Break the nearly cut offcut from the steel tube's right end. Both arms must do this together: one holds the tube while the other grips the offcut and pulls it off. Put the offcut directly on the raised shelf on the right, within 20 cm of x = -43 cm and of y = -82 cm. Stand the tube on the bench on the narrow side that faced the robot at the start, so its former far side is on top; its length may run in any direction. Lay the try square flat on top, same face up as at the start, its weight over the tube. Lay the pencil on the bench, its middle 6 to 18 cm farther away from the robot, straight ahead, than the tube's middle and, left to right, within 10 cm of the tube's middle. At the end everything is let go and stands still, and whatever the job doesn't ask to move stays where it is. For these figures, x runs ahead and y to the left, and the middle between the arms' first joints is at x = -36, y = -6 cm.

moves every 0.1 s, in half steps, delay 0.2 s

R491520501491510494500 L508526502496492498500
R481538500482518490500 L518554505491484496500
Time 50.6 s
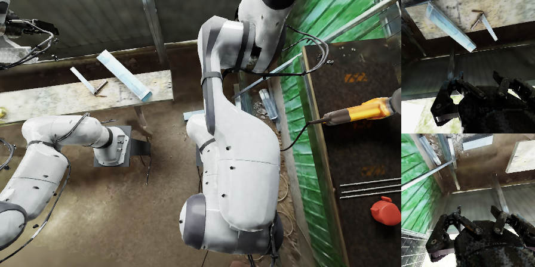C582 R540635364501588548400501501088e521591215 L367634362499586550400500499087e377594211

R476550503477524486500 L522568509488482496500
R479548504477524486500 L519562512491482496500
R478546502477524486500 L519558507491484496500
R474546504477524486500 L520562506490482495500
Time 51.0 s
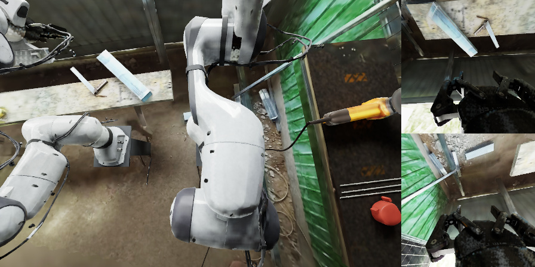C582 R536643363513592536401509514088e517586220 L370644363497590544401502488087e379590215

R477546505475522487500 L521564508490482495500
R479546504475522487500 L521562511491484496500
R476544503477524486500 L521562508491482496500
R475546502476524484500 L520560509488482496500
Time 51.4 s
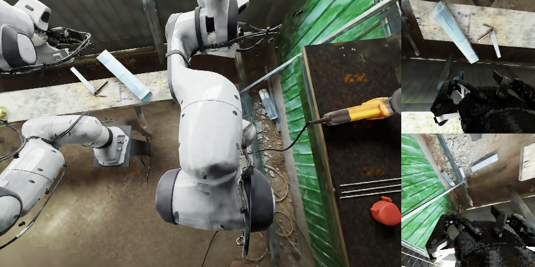C582 R531654363526595516406521527088e511578233 L374658364495593536403505475087e381584222

R473546503476524484500 L520562509488482496500
R475546506477524486500 L521562511490482495500
R476546508477524486500 L520562509491484496500
R475546506475524487500 L520562509491484496500
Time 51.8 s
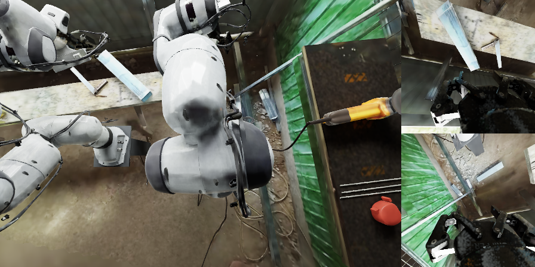C582 R526664363537593493415536538088e509571251 L379671365494596527408505462087e383576233

R474546507475522487500 L521562511490482495500
R474544507477522486500 L521560511490482495500
R474544504477524486500 L521560511490484495500
R474546504477524486500 L521560508491484496500
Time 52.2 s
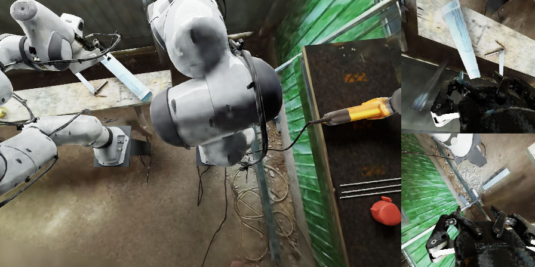C582 R521675363542586471427551544088e512567276 L383684366495598519413505450087e385570247

R474546507475522487500 L522562509491482496500
R472546508475522487500 L521562511488482496500
R483524506487514491500 L513536509493490497500
R487520506490512492500 L510530508496492498500
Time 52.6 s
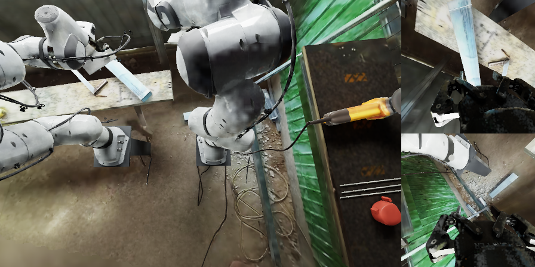C582 R515685363543575449440566546088e522570301 L388697367496599510421503439087e385566263

R487518499487512491500 L511530503496490498500
R479530501483514492500 L515542502493490497500
R489524509491510496500 L508526509496494498500
R497510507495506496500 L506514506497496499500
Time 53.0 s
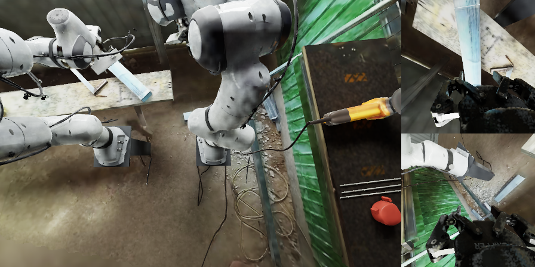C582 R512690362541566438449574544088e526577316 L390705368498600505426502433087e385565273

R492502498494504494500 L506514501497494499500
R487512499492506495500 L507520500494494499500
R492516505493506497500 L504518507
R496510505494506499500 L504514507497496499500
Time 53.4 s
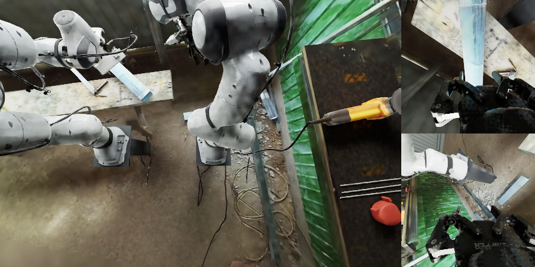C582 R510693363540562432454578543088e528582324 L392709368499600502429501430087e385566280

R493506500496506498500 L504514502
R490510499495506496500 L504514502499496498500
R494510501495504496500 L505512504
R495506503 L504508502
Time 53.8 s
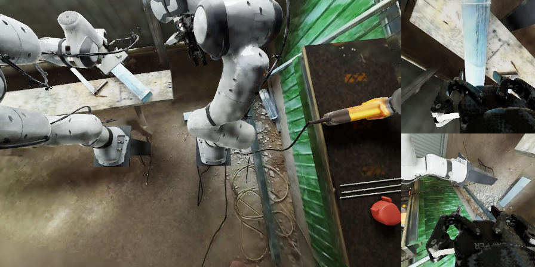C582 R509696363538558428457580542088e528586328 L393712369500600500431500428087e384566285

L504502502
hold
hold
hold
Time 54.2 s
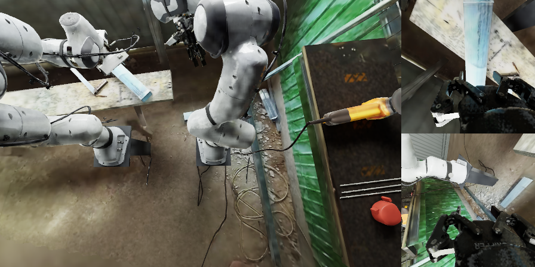C582 R508697363538557427458581541088e528588331 L393714369500600500431500427087e384567287

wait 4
R497506499497502499500 L499520498
R494512499494506499500 L498542497
R489518502491510496500 L499560498
R488520503490510495500 L498560501
R488520503490510495500 L499554503
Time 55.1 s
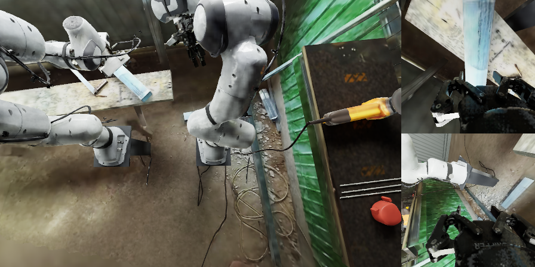C582 R508698363537554425460582540088e528590332 L393719368500600500431500427087e383568292

R487520501491510494500 L497554502
R487518501490510495500 L498536504
R487518501490510495500 L499516503
R485520502490510495500 L501498502498500501460
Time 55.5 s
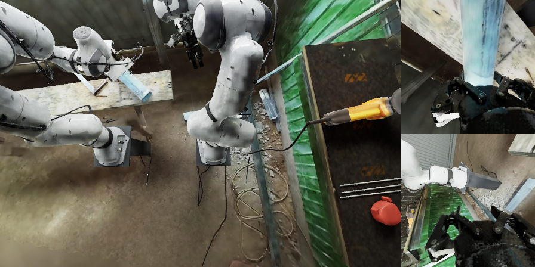C582 R506702363533547418466587537088e528597339 L393730368500600500431500427087e381571304

R488520503490510495500 L499500498498500501460
R488520503490510495500 L498500501500500500460
R488520503490510495500 L498502501500500500460
R487520501490512495500 L498502501500500500460
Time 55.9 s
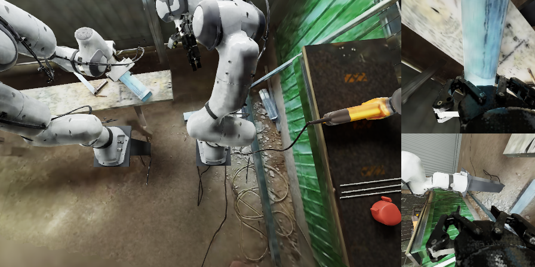C582 R503706363529540413472591532088e527605344 L393731368500600500431500427077e381572306

R485520502490512495500 L498502501500500500460
R487520501490510495500 L513486494500494500490
R488520503491510494500 L527470490500490500490
R485520502491510494500 L552470481500484500490
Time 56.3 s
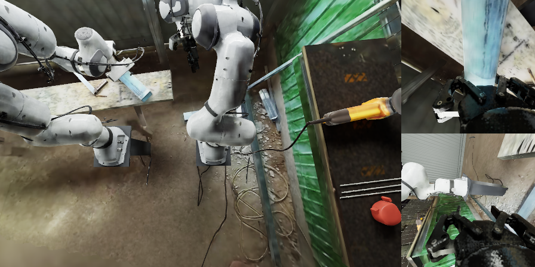C582 R501710363523532408478594527088e526613348 L393731368500600500432500427077e381572305

R488518503491510496500 L565480480501478502490
R488520503490510495500 L569496478501476502490
R487520501490510495500 L565498480503476501490
R485520502490510495500 L563494484502476499490
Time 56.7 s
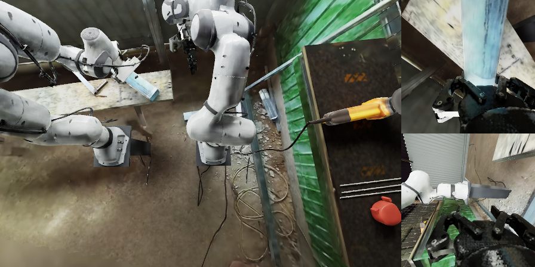C582 R499714363518525405484596522088e525621352 L404727364500600499443499418077e385570300

R488520503490510495500 L565494480502476499490
R488520503490512495500 L568492481500476500490
R488520503490512495500 L567492482501478502490
R485520502490510495500 L565494483501478502490
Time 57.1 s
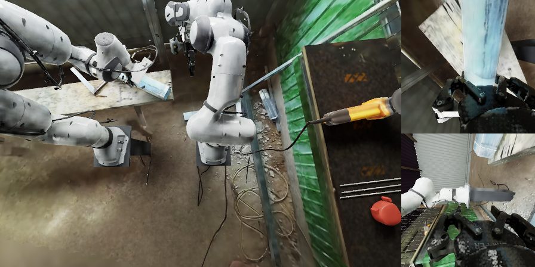C582 R496718363512517402489598516088e524630354 L417728359500600499459499409077e389570300

R485518502490510495500 L567496482503476501490
R485520502490510495500 L567496479502476499490
R490520504491510496500 L565494483502478499490
R493512504493506497500 L538494493500488500490
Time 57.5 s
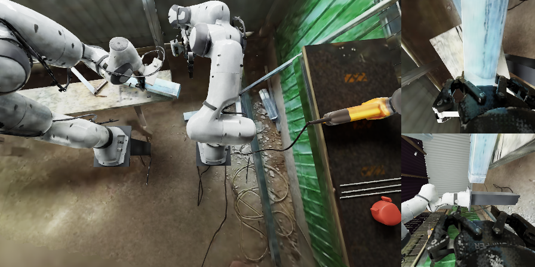C582 R493722363505509401494599509088e523638355 L431728354500600499475499403077e392570299

R492508503495506496500 L532496494501490502490
R491508501496506498500 L530496495501486502490
R493510500496506498500 L540494492502488499490
R496510500496504498500 L532494494500490500490
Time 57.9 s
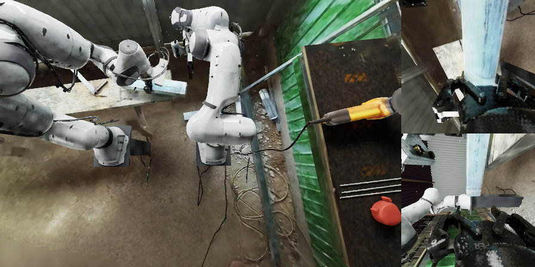C582 R492725364501505400497600505088e523645356 L439728351500600499487499401077e395571300

R495504503 L514494500
R497504502497502499500 L510500501
R496506500496504498500 L511506503502498499490
R496508500496504498500 L511510503
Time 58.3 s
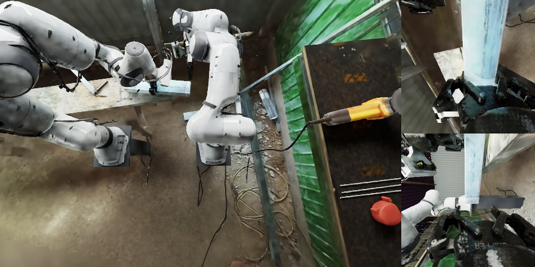C582 R491726364499503400498600503088e522648356 L444728349500600499492499400077e397572300

R497506502 L513508501502496499490
R497504502497504499500 L511504503
R496504500 L513504501
R497506499 L508502502
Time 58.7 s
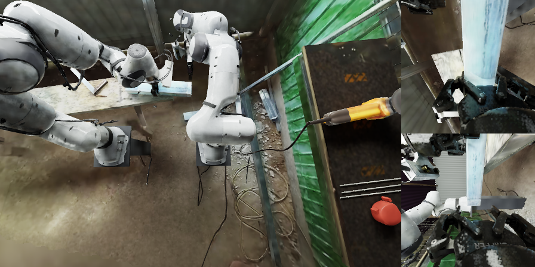C582 R491727364497501400500600501088e522650356 L446730349500600499495499400077e398573303

L506502501
L503502501
L503502501
L503502501
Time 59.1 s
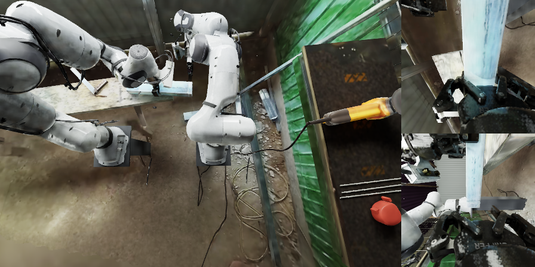C582 R490728364496500400500600500088e522651356 L447731349500600500495500400077e399573303

L503502501
L503502501
L503502501
L503502501
L503502501
L503502501
L503502501
L503502501
L503502501
R504500476500500500493 L503502501
R508500452500500500493 L503502501
R512498433500500500487 L503502501
R514496432502500499492 L503502501
R513498435502500499487 L503502501
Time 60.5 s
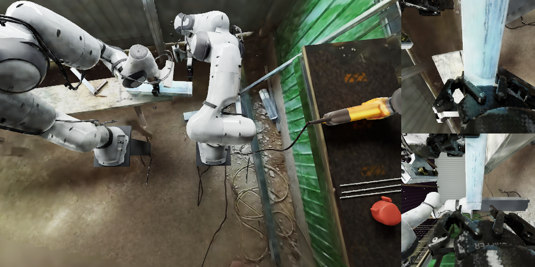C582 R491728358495499400500600499080e524646356 L447731349500600500495500400077e399573303

R511500434501500502493 L503502501
R508500460501500502460 L503502501
R503500486502500499460 L503502501
R502500503502500499460 L503502501
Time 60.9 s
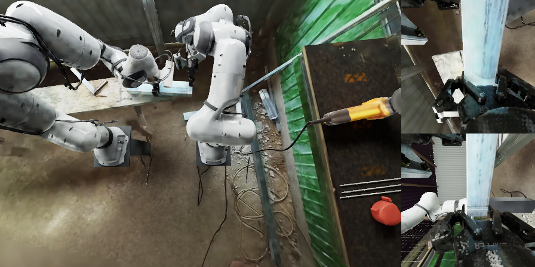C582 R493728345495499400500600499063e527635355 L447731349500600500495500400077e399573303

R503502501500500500460 L503502501
R502502499500500500460
R502502499500500500460
hold
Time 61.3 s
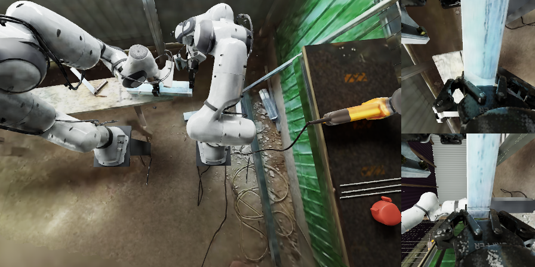C582 R493727345495499400500600499051e528633355 L447731349500600500495500400077e399573303

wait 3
R511502498
R519502500
R529502498
R534502498
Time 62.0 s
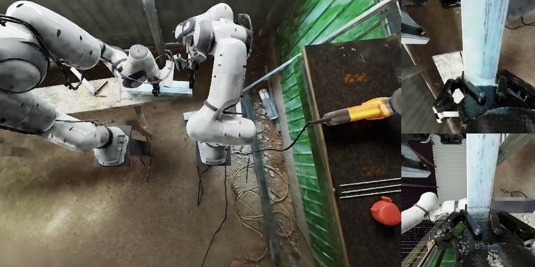C582 R493727345495499400500600499051e527633355 L447731349500600500495500400077e399573303

R543502497 L494502499
R550500497 L492502498
R532482499 L492502498
R532470499 L492502498
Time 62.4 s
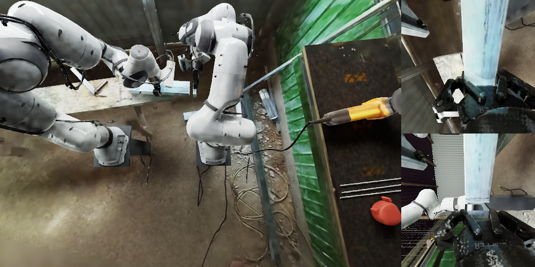C582 R500728344495499400501600499051e529632354 L448731349501600500495500400077e399573303

R529442498 L492502498
R524422497 L492502498
R538408485513498501490 L492502498
R553406471525498503490 L492502498
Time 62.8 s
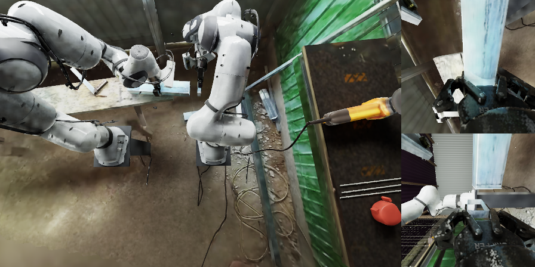C582 R507721344495499400501600499051e532624352 L448731349501600500495500400077e399573303

R564404460532498501490 L492502498
R563404458532498501490 L492502498
R558412461529496501490 L492502498
R558412461529496501490 L492502498
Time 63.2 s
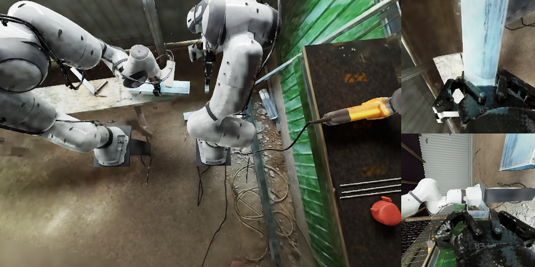C582 R518702340496517402499599517051e534598338 L448731349501600500495500400077e399573303

R559412463529496501490 L492502498
R562410463529496501490 L492502498
R559412463529496501490 L492502498
R559414463529498501490 L492502498
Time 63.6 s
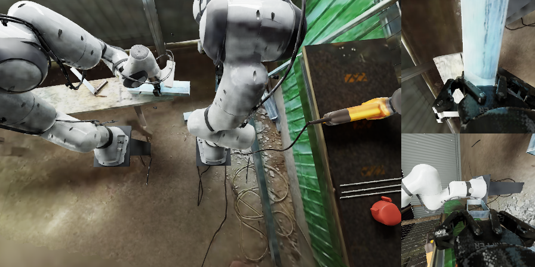C582 R531683333498538407497593538051e532576313 L448731349501600500495500400077e399573303

R561412462529498501490 L492502498
R561410462527496502490 L492502498
R560410464526496500490 L492502498
R560412464528498499490 L492502498
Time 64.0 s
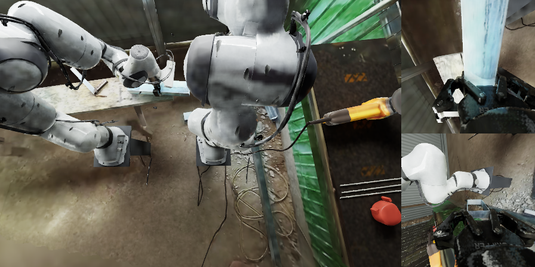C582 R543664327499557418495582557051e525566285 L448731349501600500495500400077e399573303

R536450478516498499490 L492502498
R509486487 L492502498
R496512500494498499490 L492502498
R501506502 L492502498
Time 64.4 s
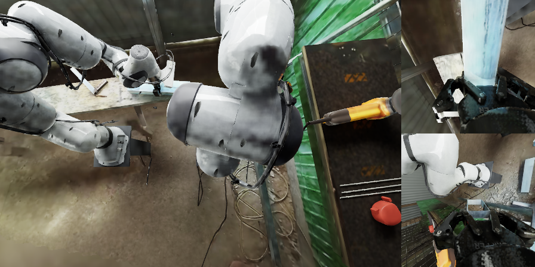C582 R553650321500570429494571570051e518566265 L448731349501600500495500400077e399573303

R503494498 L492502498
R501494497 L492502498
L492502498
L492502498
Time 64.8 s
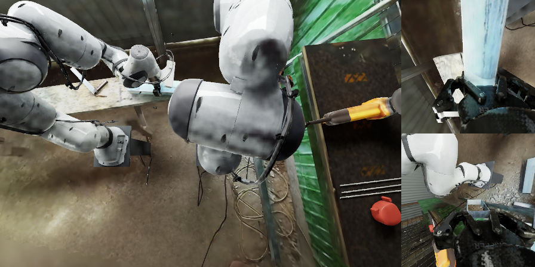C582 R553651322500569428493572569051e519566266 L448731349501600500495500400077e399573303

L492502498
L492502498
L492502498
L492502498
L492502498
R513480494507500500490 L492502498499498503514
R528458487512500500490 L492502498499498503511
R536442478517498501490 L492502498498498501511
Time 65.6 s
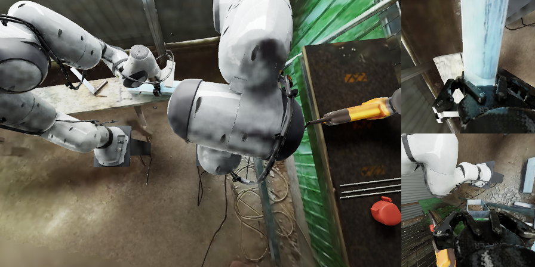C582 R553651322501569428494572569051e518566265 L448731349501600500495500400077e399573304

R534444476517498501490 L498498501500500500506
R536452478517498501490 L503472501
R537452477515498502490 L502450499
R536450475515498502490 L497432499
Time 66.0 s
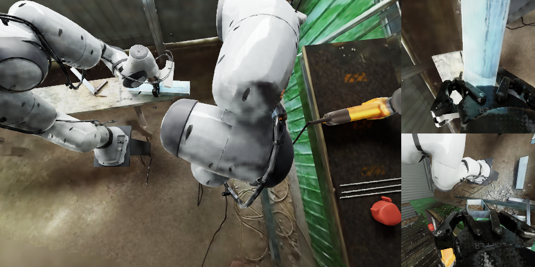C582 R560640318501577437493563577051e515568256 L447731349500600500495500400087e399573302

R536450475515498502490 L496436498
R538452474515498502490 L487444499
R540454473515498502490 L475448502499500498500
R539456471515498502490 L454468505500500496500
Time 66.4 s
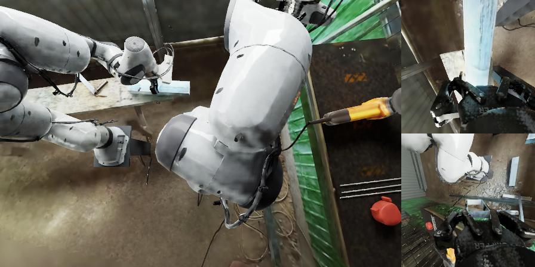C582 R568629313501584446492554584051e513571248 L447718349500600500495500400087e394568291

R537454469514498500490 L443486507499500494500
R538456467514498500490 L439502508
R539458468513498501490 L442502513501500494500
R541460464513498501490 L443500510501500494500
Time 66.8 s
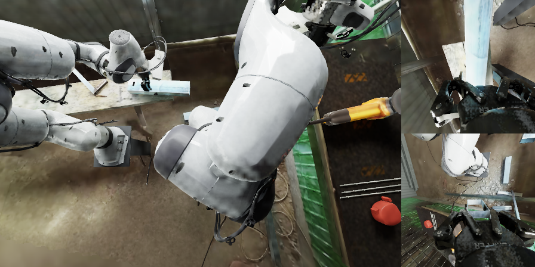C582 R577620308501590456491544589051e511573243 L438713351502600499495500400087e390566282

R541462467513498501490 L440502509500502493500
R540462466513498501490 L440500509
R540462463513498501490 L442502508500500496500
R542464462513498501490 L442502506500500496493
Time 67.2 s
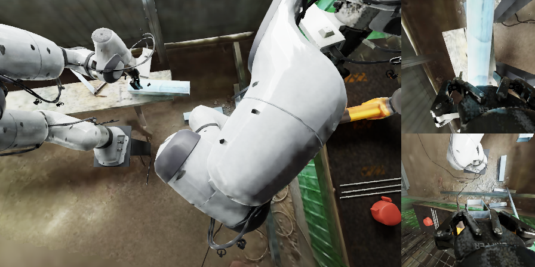C582 R585611301501593464490536593051e511574240 L425713353506600500495500400087e387566280

R539464461513498501490 L439502505500500493493
R541466460510498501490 L439500501500500493492
R540466463510498501490 L440500498
R541466464511498503490 L442500494500502496494
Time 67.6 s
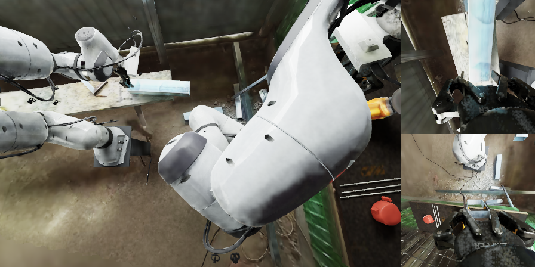C582 R594604293501596473489527596051e512575238 L413714354509600499495500400080e384565278

R543466463511498503490 L442502494
R544466461510498501490 L440502491499500494493
R542466462510498501490 L440500488
R545468462511498503490 L443500484501500494494
